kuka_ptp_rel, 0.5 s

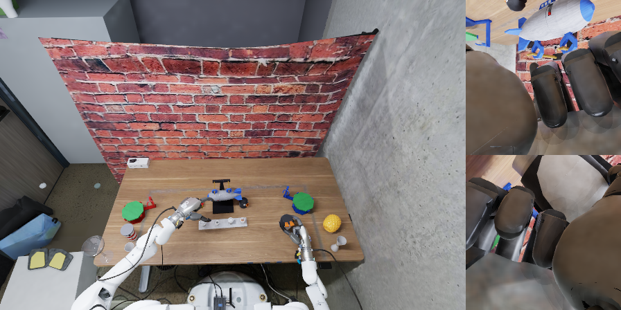R joints -76 -34 -3 -75 7 41 -11, 492 -339 89, 62 72 -31, -76 65 0, 65, tips -74 -127 230, -71 -211 230, -30 -140 134, -6 -137 140, 10 -146 127. L joints 48 64 29 -119 13 -1 1, 517 87 205, 11 -57 -82, 98 -9 20, 91, tips -73 120 218, -76 229 216, -28 153 120, -7 157 116, 12 162 110. Camera -71 -41 1339, 65 0 -76, -2 -100 -1

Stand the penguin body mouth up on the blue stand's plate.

R: PTP_REL {A1 0.09, A2 -6.89, A3 1.17, A4 -3.30, A5 -10.16, A6 -3.84, A7 -1.13}
R: GRIP(21.6)
L: GRIP(92.5)
